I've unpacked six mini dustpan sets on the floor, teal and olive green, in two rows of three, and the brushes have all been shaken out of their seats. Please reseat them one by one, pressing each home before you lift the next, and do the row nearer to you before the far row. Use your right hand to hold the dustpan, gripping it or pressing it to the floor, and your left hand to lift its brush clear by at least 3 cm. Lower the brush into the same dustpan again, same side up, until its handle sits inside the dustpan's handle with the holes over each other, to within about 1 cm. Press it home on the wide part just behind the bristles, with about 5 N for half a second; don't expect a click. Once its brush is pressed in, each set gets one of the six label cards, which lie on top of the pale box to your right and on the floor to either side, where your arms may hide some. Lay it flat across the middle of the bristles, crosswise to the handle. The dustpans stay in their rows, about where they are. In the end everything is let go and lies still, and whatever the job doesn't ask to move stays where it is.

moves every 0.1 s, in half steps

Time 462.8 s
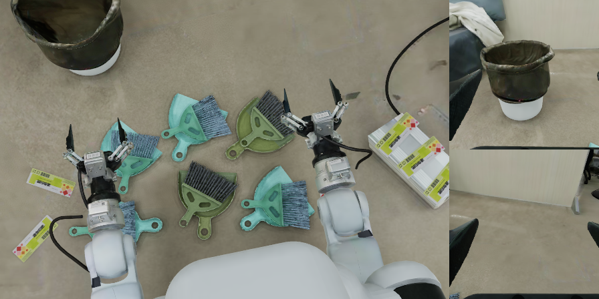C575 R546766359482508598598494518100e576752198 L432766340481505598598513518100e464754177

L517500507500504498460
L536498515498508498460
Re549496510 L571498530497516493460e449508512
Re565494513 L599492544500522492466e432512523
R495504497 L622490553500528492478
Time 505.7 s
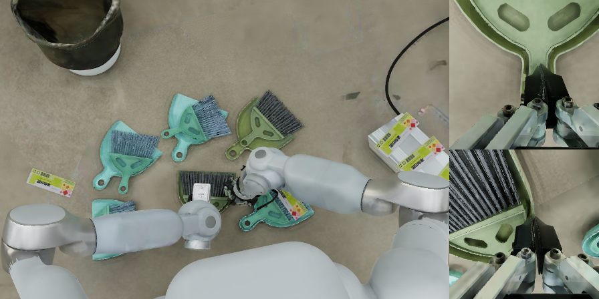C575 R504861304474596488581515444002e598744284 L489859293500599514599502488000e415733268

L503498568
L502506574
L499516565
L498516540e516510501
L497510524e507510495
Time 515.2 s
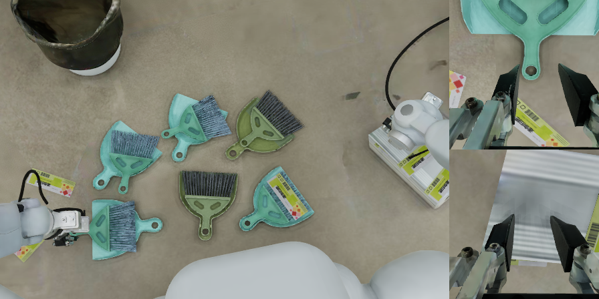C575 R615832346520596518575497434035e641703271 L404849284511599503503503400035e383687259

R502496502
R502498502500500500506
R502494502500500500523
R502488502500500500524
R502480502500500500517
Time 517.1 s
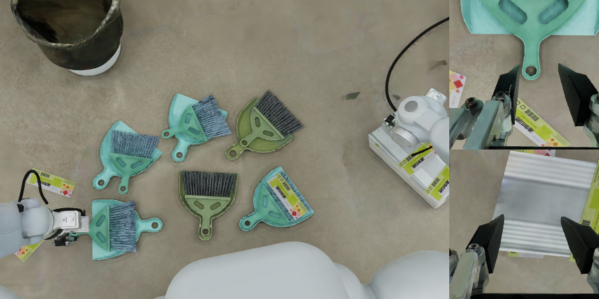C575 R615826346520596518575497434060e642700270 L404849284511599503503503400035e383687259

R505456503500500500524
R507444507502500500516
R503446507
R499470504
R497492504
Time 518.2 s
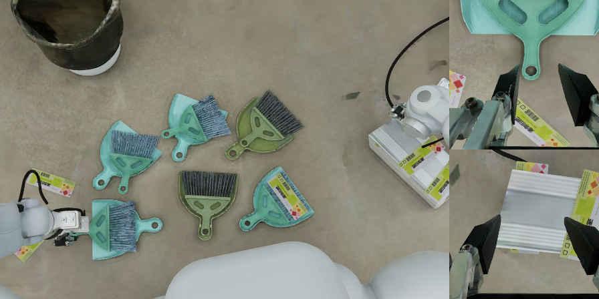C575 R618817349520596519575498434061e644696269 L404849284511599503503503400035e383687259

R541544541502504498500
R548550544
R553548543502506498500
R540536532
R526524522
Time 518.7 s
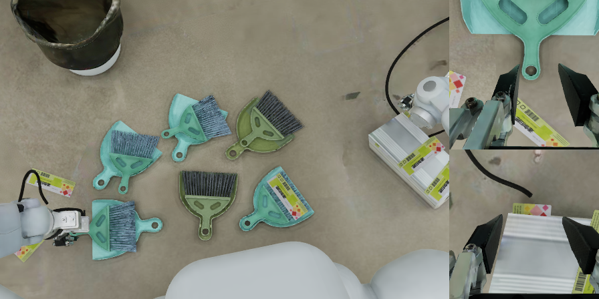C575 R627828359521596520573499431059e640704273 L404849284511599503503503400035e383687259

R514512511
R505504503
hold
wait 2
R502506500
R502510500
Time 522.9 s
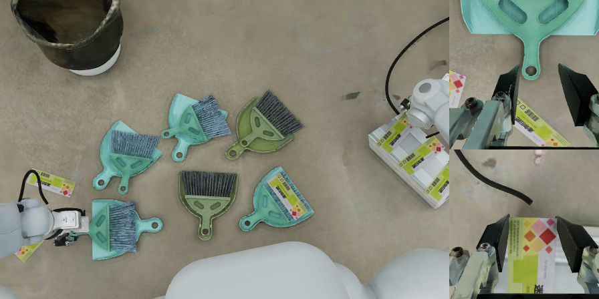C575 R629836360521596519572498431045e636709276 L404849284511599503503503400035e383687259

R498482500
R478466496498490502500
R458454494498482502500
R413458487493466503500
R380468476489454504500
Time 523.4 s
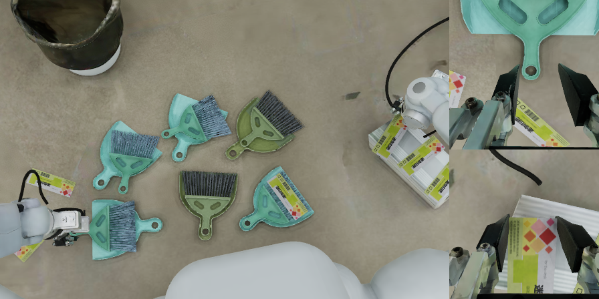C575 R618829356517597517583495445045e638705275 L404849284511599503503503400035e383687259

R363476473491448504500
R361480471493446505500
R356488467491444506500
R358494468493444507500e478500538
R360506468495446505500e472504548
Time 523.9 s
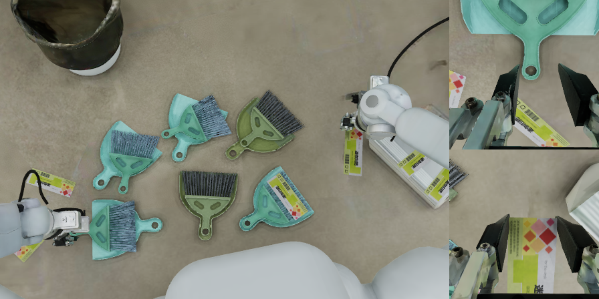C575 R583827347505599515600496492045e635706281 L404849284511599503503503400035e383687259

R364514467495446503500
R362522467497446505500
R366526467496446507500
R366528465496446507500e442506566
R367526470499448506500e434498577
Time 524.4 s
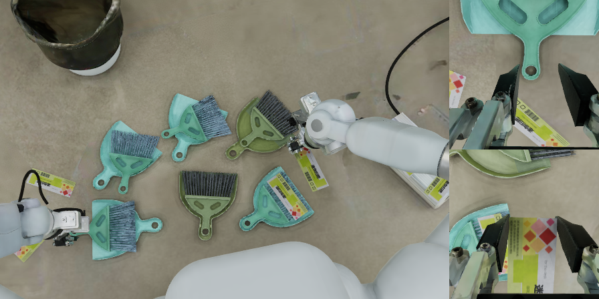C575 R548833336493599511591502541045e622712294 L404849284511599503503503400035e383687259

R376524476504446503500
R375526471503446505500
R374530465503448507500
R377528472505448505500
R378530470505448505500e390492564
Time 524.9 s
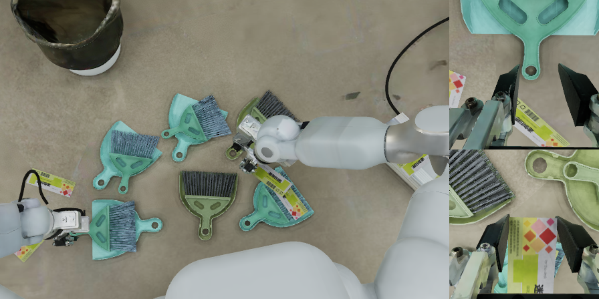C575 R515841327482598508561505579045e600715309 L404849284511599503503503400035e383687259

R375528473507448507500e378484561
R381532481511448506500
R384540479511450504500
R387546476509454506500e366504520
R392548477509456506500e366504508
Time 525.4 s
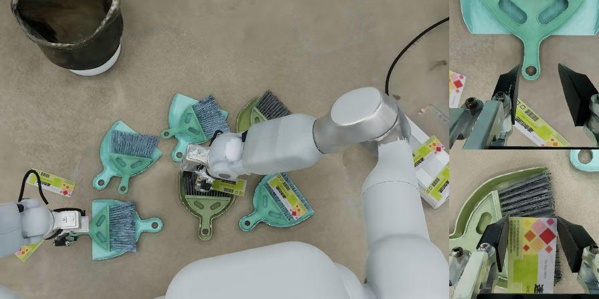C575 R482851318471596504518502598045e569716318 L404849284511599503503503400035e383687259

R432536495512466502500
R455524501508480502500
R484516499502492500500
R494506501
R504502503
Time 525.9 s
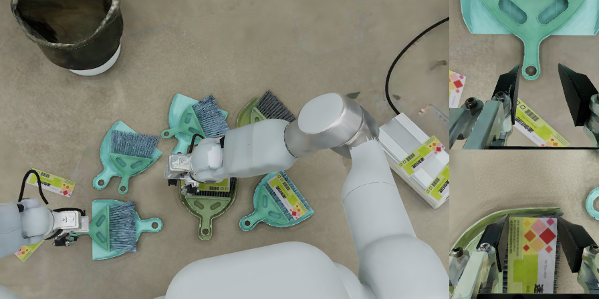C575 R474855318469595504505497600045e556717317 L404849284511599503503503400035e383687259

hold
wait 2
R502508500
R502514500498498500500
R502524500496496497500
R497530504496496497500
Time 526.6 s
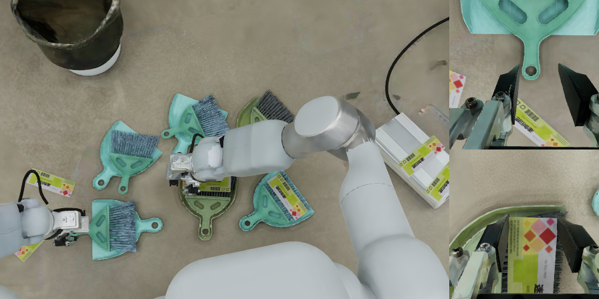C575 R474859318470595501503500600045e555719316 L404849284511599503503503400035e383687259

R497524504
R501516504
R500506502500500500514
R496502499500498500511e505508495
R496500501500498500507e505506497
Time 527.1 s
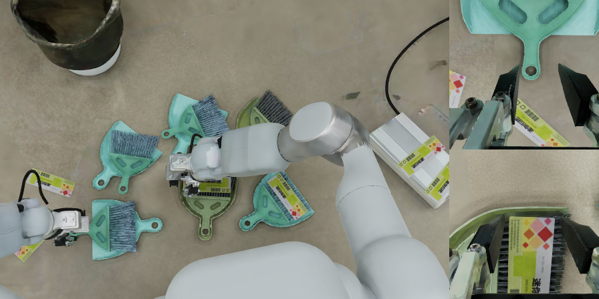C575 R474861318470596501502500600055e553721314 L404849284511599503503503400035e383687259

hold
hold
hold
hold
hold
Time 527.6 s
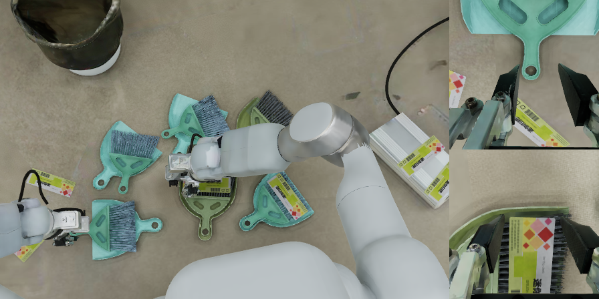C575 R474861318470595500502500600055e553721314 L404849284511599503503503400035e383687259

hold
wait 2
R500488498
R498476498500500502500
R488448479500498512500
R479430461500496520500
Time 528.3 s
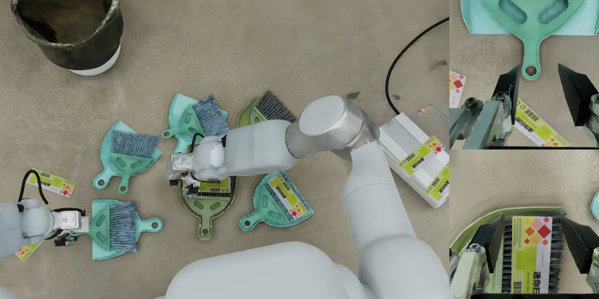C575 R473855317466594501502500600055e558719316 L404849284511599503503503400035e383687259

R465438422497492534500
R451452395499488547500
R457486377499488549500
R462510374497488548500
R478522406497492534500e523566454
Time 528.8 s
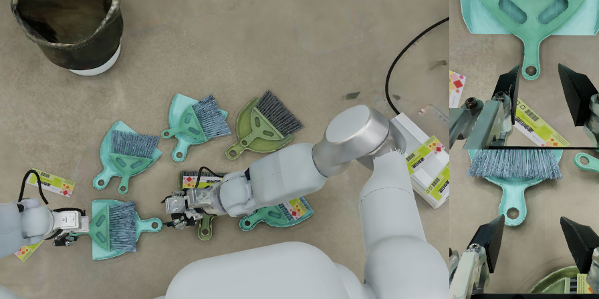C575 R461848293431572496492498600055e570725312 L404849284511599503503503400035e383687259

R493526444498496518500e516552460
R492512480500500510500
R497504493
hold
hold
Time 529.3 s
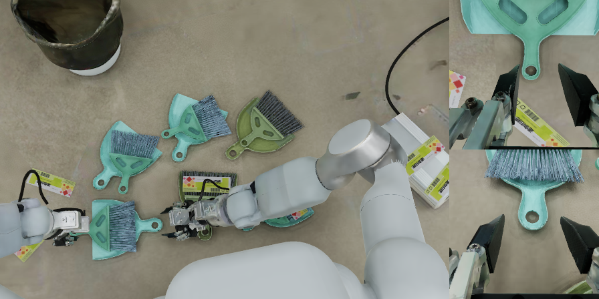C575 R460850288426567496492497600055e572731308 L404849284511599503503503400035e383688259

hold
R494510501 L500510500
R490520500 L502522502498502498500
R480536500 L503546505
R473548501498500500500 L502564509
R477546502e474538466 L504562503498502500500
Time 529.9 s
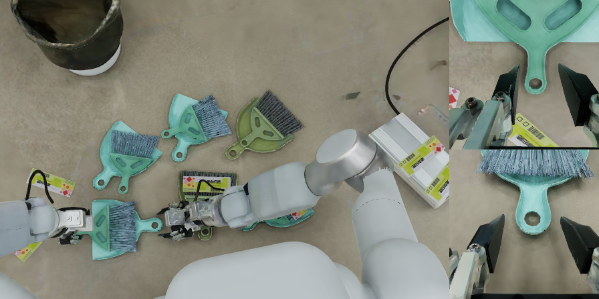C575 R456858289426567495491498600055e567736304 L406858285512599502501502400035e387695263

R483540503e484536466 L500552500
R489528502 L496532501
R492514498 L498518500
R496504499 L500508500
R496500497 Le498506491
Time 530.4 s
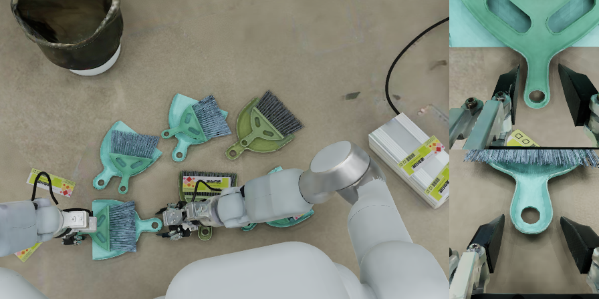C575 R455863289427568496492498600055e565740300 L406864285512599502501502400035e390701265

R495498495500500500460 L500502500500500500465
R495498495500500500460 L496500499500498500465
R497498495500500502460 L496500499500498500477
R496500497500500502463 L496500497500500500477
R498500500500500500463 L496500497500500500477
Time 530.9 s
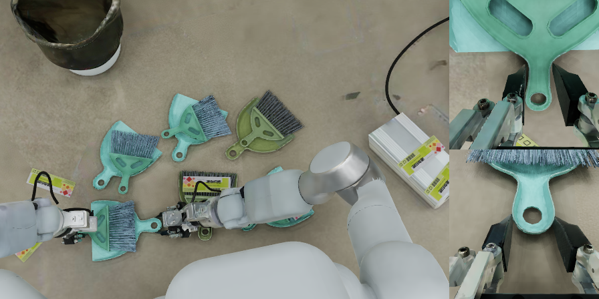C575 R454863289426567496492498600039e564741300 L406865285513599502501502400024e389701264

R498500500500500500463
hold
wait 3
L502492500
L500484500500500502490
L500466502499498504490
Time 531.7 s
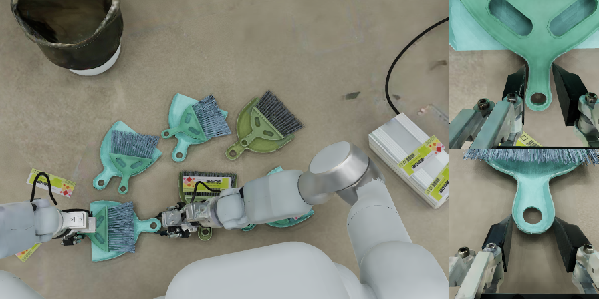C575 R454863289426567496492498600039e564741300 L405862285512599502502501400024e388699263

L502452500501494504490
L509450496501476504490
L517456487499460504490
L528464483500448502490
L532468482500438500490
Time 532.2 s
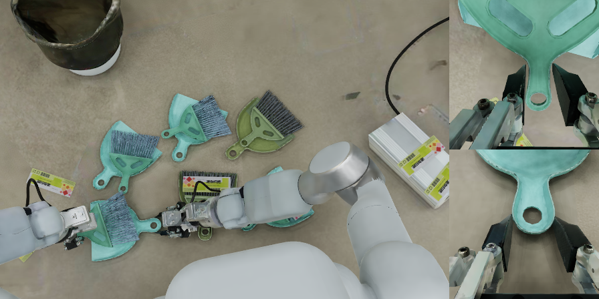C575 R454863289426567496492498600039e564741300 L407852282506600504535502407024e382692255

L536470481500434500490e472504433
L539474477500434500490e478510437
L547480481498434498490
L546486483498436500490
L545492487498436500490
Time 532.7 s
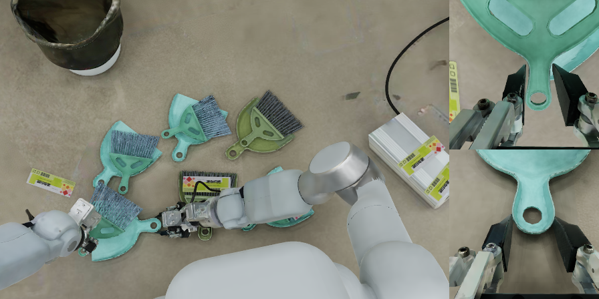C575 R454863289426567496492498600039e564741300 L416847278501600506584502446024e378695243

L548496485498436500490
L547498491498436500490
L550498494498434500490
L549498499498434500490
L552498504498436498490
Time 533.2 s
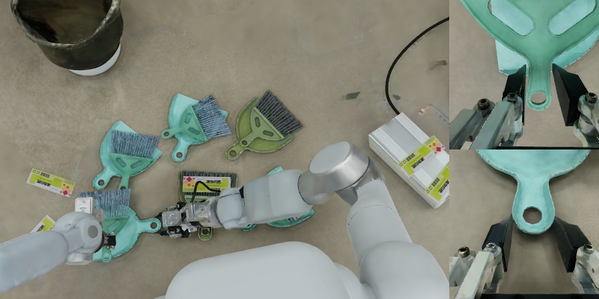C575 R454863289426567496492498600039e564741300 L426847276497600503600502507024e379702240

L549498508498436498490
L549498512498436498490
L546498515498436498490
L544500517498436498490
L539500520498436500490e514540491
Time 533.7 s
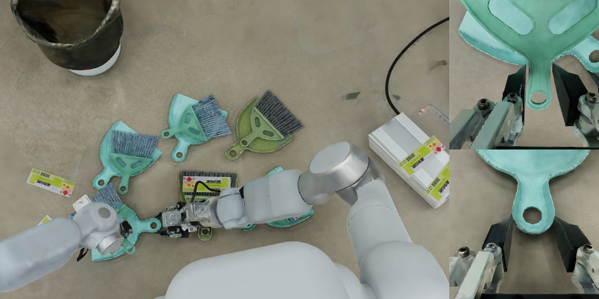C575 R454863289426567496492498600039e564741300 L436846280497600500577502564024e382709241

L536500523500436500490e514544482
L536500525500434498490
L532500525500434498490
L527500530500434500490
L525502529500434498490e524558462
